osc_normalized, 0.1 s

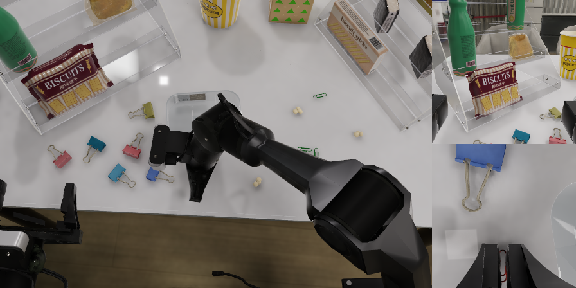R 277 56 14, 0 21 -98, 100 -8 -2, 3. L 180 289 178, 100 -1 -3, -1 -100 -6, 90. Camera 7 6 850, 36 1 -93, 4 -100 0

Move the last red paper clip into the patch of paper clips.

[-0.001, 0.006, 0.056, 0.004, -0.004, -0.001, 0.98, 0.000, 0.000, 0.000, 0.000, 0.000, 0.000, -1.00]
